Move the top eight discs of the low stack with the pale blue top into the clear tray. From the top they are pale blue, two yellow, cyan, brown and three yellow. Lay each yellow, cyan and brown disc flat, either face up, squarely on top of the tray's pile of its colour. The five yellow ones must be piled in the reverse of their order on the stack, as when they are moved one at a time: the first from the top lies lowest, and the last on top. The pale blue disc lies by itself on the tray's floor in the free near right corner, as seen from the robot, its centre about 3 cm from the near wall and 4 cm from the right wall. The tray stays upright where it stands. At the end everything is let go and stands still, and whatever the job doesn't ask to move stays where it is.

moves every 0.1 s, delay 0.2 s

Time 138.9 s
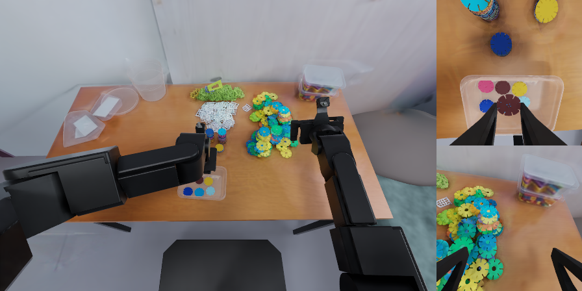C560 R576630344510552585599483499100e583607226 L487644304502600509600498495027e422581275

L494505495
L495507497
L494508498
L494509499
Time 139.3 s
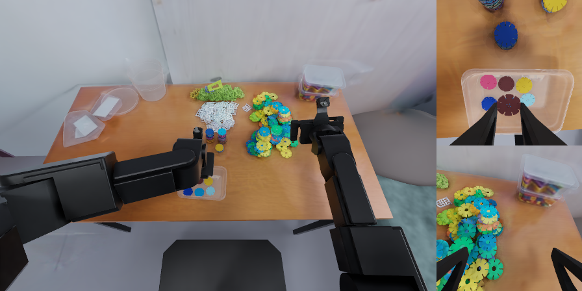C560 R576630344510552585599483499100e583607226 L486646302502599510600498495027e421582273

L494507500e499505493
L494504500e500504494
L495502500
L495501502
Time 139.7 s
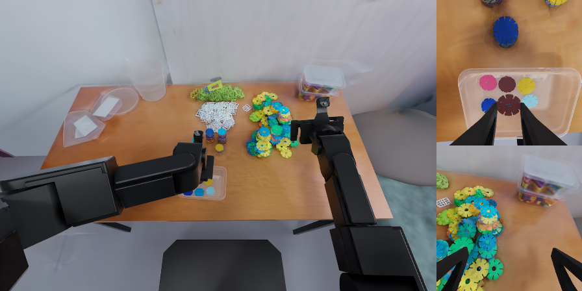C560 R576630344510552585599483499100e583607226 L485648301501599510600499494027e421583271

L496501502
L496501502
L497500501
hold
hold
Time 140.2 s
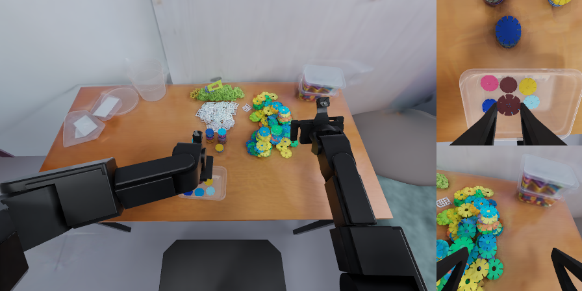C560 R576630344510552585599483499100e583607226 L485648301501599510600499494027e421584270

L500508500
L501515500
L500519498
L503511497
L505507500
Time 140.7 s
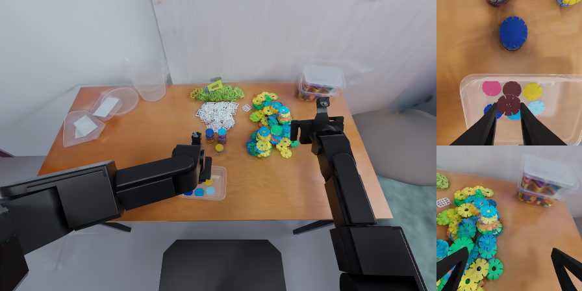C560 R576630344510552585599483499100e583607226 L483653302500599510600501495027e421585269

L505506501
L503508499
L504506497
L504505499
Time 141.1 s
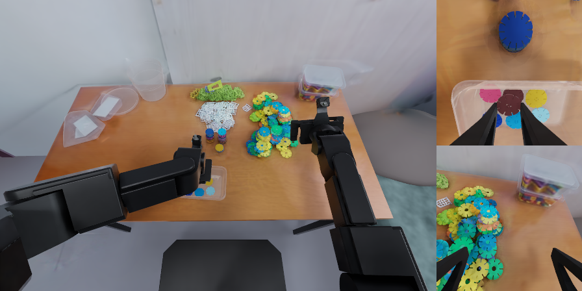C560 R576630344510552585599483499100e583607226 L483656302500599510600501495027e422587268

L505505500
L504507499
L504506498
L504503498
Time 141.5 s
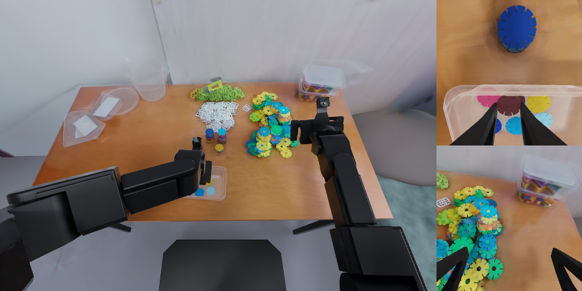C560 R576630344510552585599483499100e583607226 L484658302500599511600501495027e422588267

L504500499
L505498500
L505499499
L505499499
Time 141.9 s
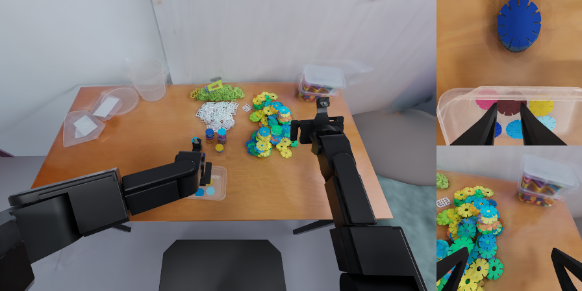C560 R576630344510552585599483499100e583607226 L484659302500599510600501495027e423588267

L504499500
hold
hold
hold
L500499500500500500512
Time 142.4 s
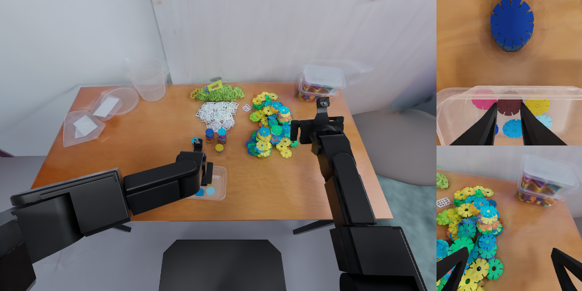C560 R576630344510552585599483499100e583607226 L484659302500599510600500495027e423588267

L500499500500500500512
L500499500500500500508
hold
hold
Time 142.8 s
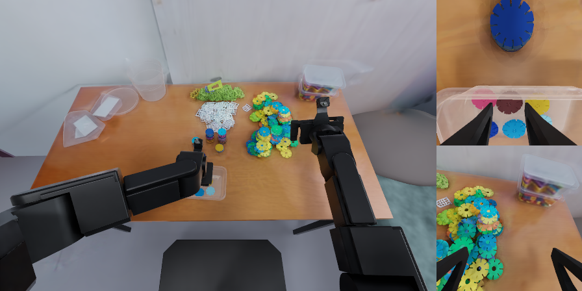C560 R576630344510552585599483499100e583607226 L484659302500600510600500495038e423588267

hold
L500494500
L500489500
L500478501
L501468503
L506461516504501500500
